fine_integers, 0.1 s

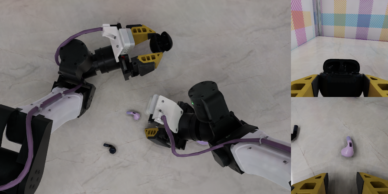R 341 -34 15, 27 74 -61, 92 -38 -5, 35. L 506 -57 85, 19 -98 5, -98 -19 3, 49. Camera 180 -3 780, 28 -3 -96, -10 -100 0
34142,-3445,1471,-20325,-13267,-9486,3477,50628,-5688,8454,13169,-10507,13534,4887

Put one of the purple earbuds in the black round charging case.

35227,-1865,3766,-19248,-13322,-10717,3532,50628,-5688,8455,13172,-10506,13530,616
